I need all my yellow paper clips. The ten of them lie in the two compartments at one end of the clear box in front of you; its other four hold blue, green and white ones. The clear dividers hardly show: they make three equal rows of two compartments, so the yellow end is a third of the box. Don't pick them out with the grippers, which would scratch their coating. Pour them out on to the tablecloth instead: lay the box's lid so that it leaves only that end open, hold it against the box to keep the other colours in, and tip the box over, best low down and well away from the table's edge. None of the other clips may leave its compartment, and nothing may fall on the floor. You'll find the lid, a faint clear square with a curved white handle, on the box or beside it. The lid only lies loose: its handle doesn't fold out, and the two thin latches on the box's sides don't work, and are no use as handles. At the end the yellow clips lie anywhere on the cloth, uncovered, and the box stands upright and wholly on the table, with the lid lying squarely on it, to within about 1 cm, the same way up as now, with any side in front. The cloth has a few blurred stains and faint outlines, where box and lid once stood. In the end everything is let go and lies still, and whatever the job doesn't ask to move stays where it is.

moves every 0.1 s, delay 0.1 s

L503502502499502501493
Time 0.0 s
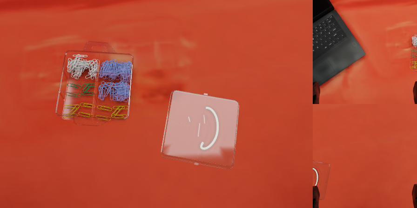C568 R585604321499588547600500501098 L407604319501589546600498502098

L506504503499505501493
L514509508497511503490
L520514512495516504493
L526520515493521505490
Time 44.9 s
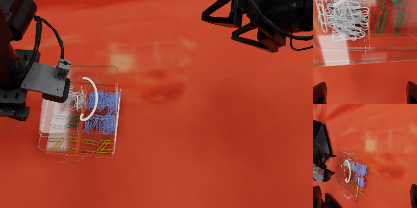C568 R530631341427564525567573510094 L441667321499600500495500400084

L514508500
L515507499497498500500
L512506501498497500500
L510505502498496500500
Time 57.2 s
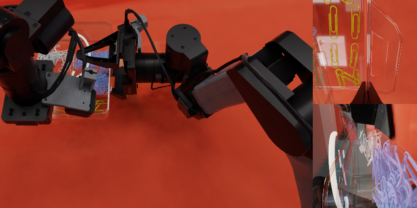C568 R469651330400502499502600497085 L455651306499600498501498400002

R500497499501500501460
R500498499501500500460
R500498499501500500460
R500498500501500500460
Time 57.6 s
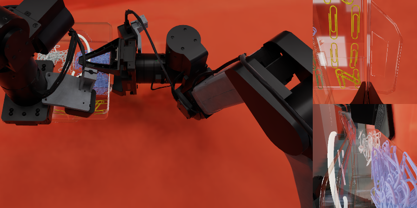C568 R469651330400502499502600497058 L455651306499600498501498400002

R500498499
R500498499
R500498500
R500498500
L500500500500500500527
L500500500500500500527
R500497500 L499500499500500500519
R500495499 L497502496
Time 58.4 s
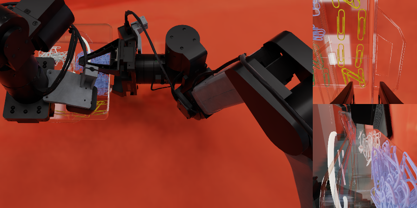C568 R469652330400503500503600496058 L456650308500600500501500400027

R500493499503500502490 L496503495
R500493499502500502490 L496502495
R501494499502500502490 L497500495
R501494499502500502490 L497497495
R500494499 L497482495
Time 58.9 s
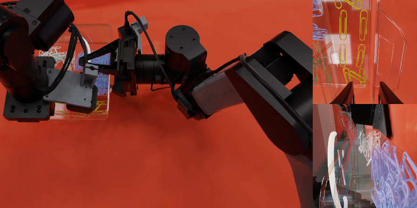C568 R469652330400503500503600496058 L456650308500600500501500400028

R500494500 L499467495
R500495500 L500464497
R500497500 L506464490501501499500
R500497500 L511468481501501498500
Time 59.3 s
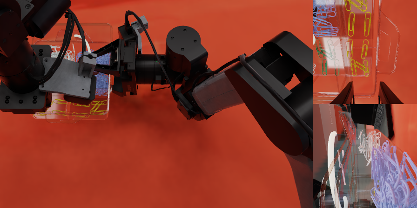C568 R469652330400502500502600498058 L456642309501600502501502400028

R500498500 L516467478502500497500
R500498500502499500490 L521466478503500495500
R500498500503499500490 L519471480503499495500
R500498500504500500490 L517477482502498495500
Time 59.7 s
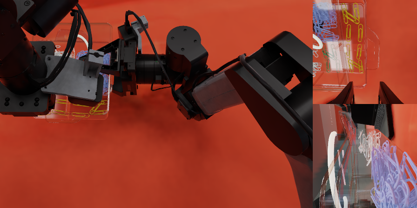C568 R469652330400502500502600498057 L462632305504600506499506400028

R500498501505500500490 L514482484502498496500
R500498501506500500490 L513484487502498496500
R500498500505500500490 L511485489502498496500
R500498500505500500490 L509487491502499496500
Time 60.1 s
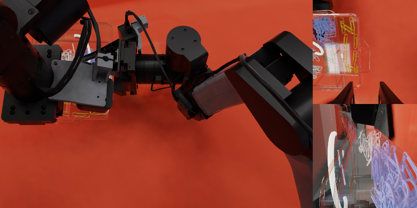C568 R469652330400502500502600501057 L466628301507599508500508400028

R500498500511500500490 L507488493502499497500
R500498500517499500490 L507489493502500497500
R500498500522499500490 L508488493502500497500
R500498500525500500490 L508488493502500497500
